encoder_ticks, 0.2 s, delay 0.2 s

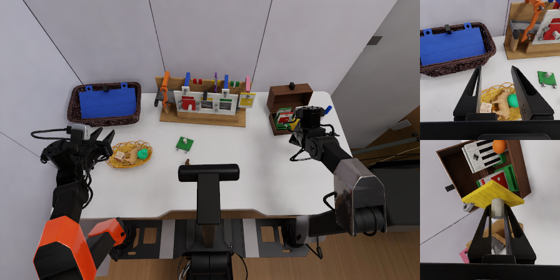R joints 6 85 -55 13 -14 113, 349 -339 148, 71 -19 -67, -61 31 -73, 15. L joints 18 60 -35 -11 -28 7, 285 338 225, 94 -18 -28, -19 -98 1, 38. Camera -113 -1 855, 50 -1 -87, -1 -100 0
2115,3010,1417,2197,1884,3333,15,2250,2736,1653,1926,1731,2133,38

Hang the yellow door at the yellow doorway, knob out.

2353,2999,1479,2072,1815,3162,0,2325,2715,1669,1919,1675,2144,39
